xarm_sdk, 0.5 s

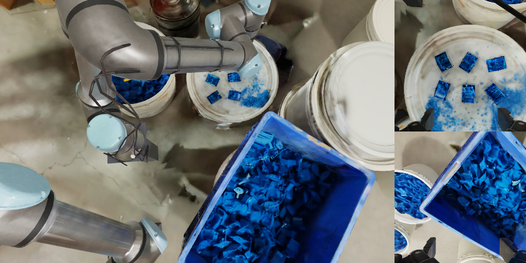R 374 -277 930, 49 1 -87, -3 100 0, 87. L 491 552 569, -3 0 -100, -5 100 0, 88. Camera 283 71 1434, 2 19 -98, 100 -8 0
right.set_servo_cartesian([374.1, -277.2, 929.9, -179.9, 29.3, -178.1])
right.set_gripper_position(846)
left.set_servo_cartesian([490.6, 551.6, 569.0, -180.0, -1.5, -176.9])
left.set_gripper_position(850)

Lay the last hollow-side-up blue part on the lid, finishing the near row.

finish()
